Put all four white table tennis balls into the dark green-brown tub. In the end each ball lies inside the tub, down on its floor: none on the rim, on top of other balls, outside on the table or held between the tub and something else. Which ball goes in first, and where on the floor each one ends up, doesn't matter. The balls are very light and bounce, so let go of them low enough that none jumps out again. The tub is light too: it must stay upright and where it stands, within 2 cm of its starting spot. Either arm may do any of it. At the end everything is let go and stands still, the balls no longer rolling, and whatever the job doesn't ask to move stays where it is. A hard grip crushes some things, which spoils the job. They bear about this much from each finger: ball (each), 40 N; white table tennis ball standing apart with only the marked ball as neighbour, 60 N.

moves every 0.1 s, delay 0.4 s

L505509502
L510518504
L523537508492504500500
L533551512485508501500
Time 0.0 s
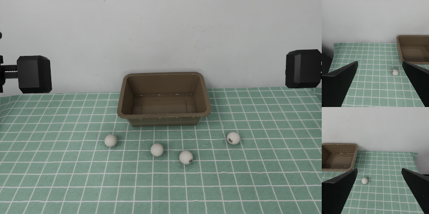C546 R575565336498564577600501502086 L428566334499567574600500501086

L537561513481511502493
L537563512480511501493
L533566512486508501490
L532566512493505500493
L527562511497501500500
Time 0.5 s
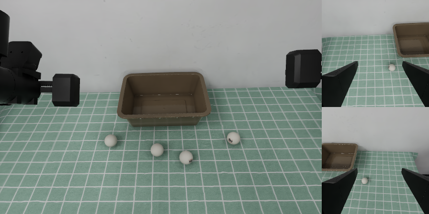C546 R575565336498564577600501502086 L440585338505579561600501492080

L523556510
L515537507
L509522504
L503508502
L501503501
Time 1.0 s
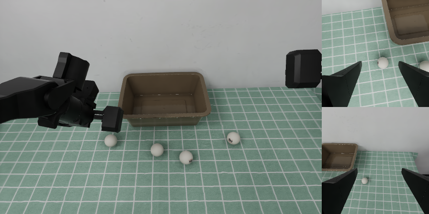C546 R575565336498564577600501502086 L455617342508587548599499484071

hold
hold
hold
L500498501
hold
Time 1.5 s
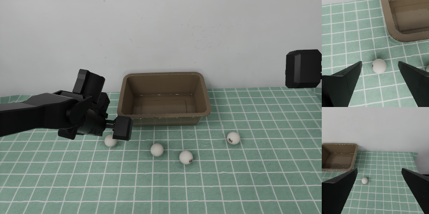C546 R575565336498564577600501502086 L457623343508587549599500484070

L500511500
L500523499
L500533498500500500493
L500534499500500500493
L500526499500500500486
L500516499500500500486
L500507500500500500486
L500503500500500500489
L500500499500500500487
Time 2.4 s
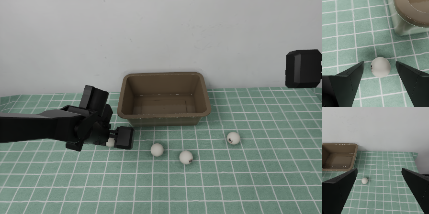C546 R575565336498564577600501502086 L457637343508587549599499484048

L499500500500500500494
L499501500500500500495
L500501499500500500495
L500500499500500500495
L500492497500500500506
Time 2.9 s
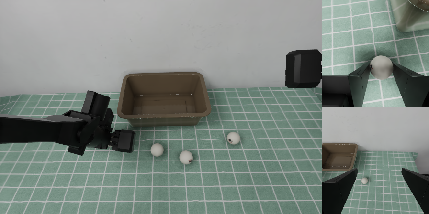C546 R575565336498564577600501502086 L457638343508587549599499484037

L500483497
L503463496
L507445497
L518438506
L526440515
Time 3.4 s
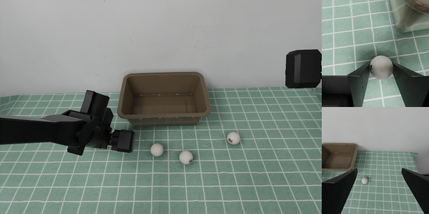C546 R575565336498564577600501502086 L457635342508587549599499484037

L537455529500499502500
L544471539500498505500
L545497544501497506500
L543514546501496506500
L537532544501496505500
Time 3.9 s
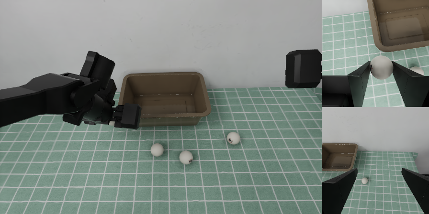C546 R575565336498564577600501502086 L467608348508587549599500484037

L533540541501497504500
L525545533
L518544529
L510535519
L506526512
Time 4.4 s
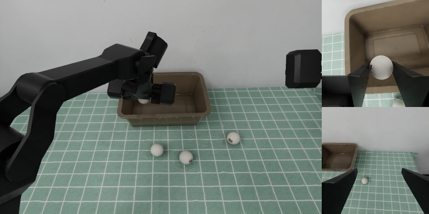C546 R575565336498564577600501502086 L488618370496586550599511489037

L502516507
L501510505
L500504502
hold
hold
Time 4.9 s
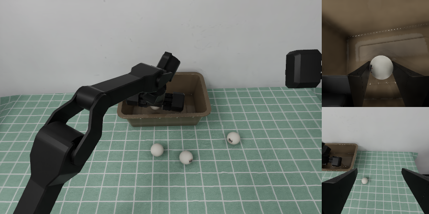C546 R575565336498564577600501502086 L492635378495586550599512490037

hold
L501500501501500500519
L501500501500500500519
L501489498500501500512
L499479497
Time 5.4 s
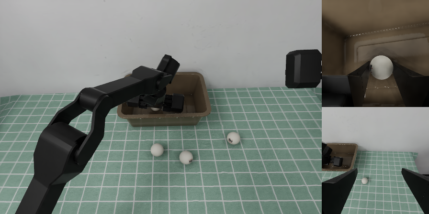C546 R575565336498564577600501502086 L492636379495586550599511490037

L501462481500505499500
L502448468500508497500
L503450450499513495509
L503457441499517494509
L504481432498517495510
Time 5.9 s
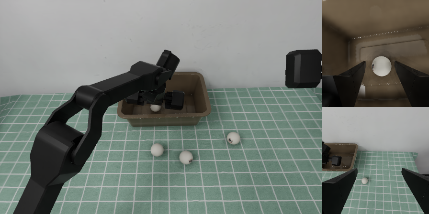C546 R575565336498564577600501502086 L492625375498586551599510487055

L504498428498516495505
L503523440499510497500
L503538454500504498500
L501534474
L500521487
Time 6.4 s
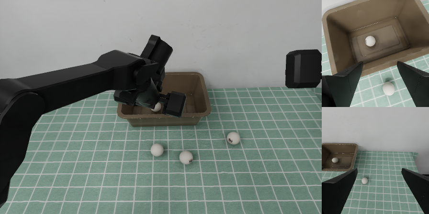C546 R575565336498564577600501502086 L494612343519587546592500461069

L500508497
L500503499
hold
hold
hold
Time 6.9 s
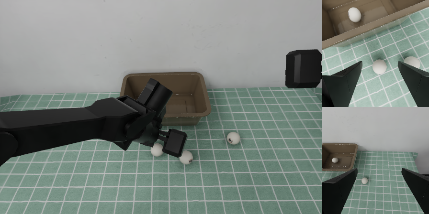C546 R575565336498564577600501502086 L494623333521586546591499460069

L501512500
L501524500
L501533498499500500493
L500534498499500500493
L501526499500500500486
L500517500500500500486
L501507499500500500486
